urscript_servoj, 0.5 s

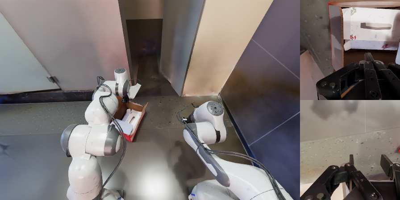R joints 3 -48 9 -157 8 129 13, 376 -226 351, 34 6 -94, 12 99 10, 51. L joints -28 19 20 -99 -6 120 -74, 649 204 265, 6 1 -100, -92 39 -5, 0. Camera -46 31 1106, 65 -1 -76, -4 -100 -1
servoj([0.0460, -0.8365, 0.1651, -2.7389, 0.1330, 2.2523, 0.2332]) # right
rq_move(106) # right
servoj([-0.4839, 0.3266, 0.3539, -1.7252, -0.1119, 2.1022, -1.2839]) # left
rq_move(255) # left

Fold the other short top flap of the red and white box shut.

servoj([0.0587, -0.2740, 0.4349, -2.3661, 0.2235, 2.2957, 0.6638]) # right
rq_move(230) # right
servoj([-0.4242, 0.6457, 0.3177, -1.4001, -0.2112, 2.0429, -1.2774]) # left
